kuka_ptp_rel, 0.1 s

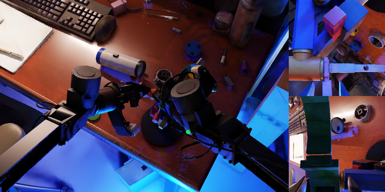R joints 41 90 74 -21 12 74, 378 -28 203, 72 36 -60, -31 -60 -74, 48. L joints -25 93 65 -1 28 145, 400 29 182, 48 -75 -46, 33 64 -70, 29. Camera 2 -4 879, 48 4 -88, 2 -100 -3

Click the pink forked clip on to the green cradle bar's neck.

R: PTP_REL {A1 0.34, A2 -1.96, A3 -0.20, A4 -1.89, A5 0.07, A6 0.45}
R: GRIP(60.0)
L: PTP_REL {A1 0.76, A2 -2.08, A3 -0.93, A4 -1.46, A5 0.52, A6 0.38}
L: GRIP(40.5)
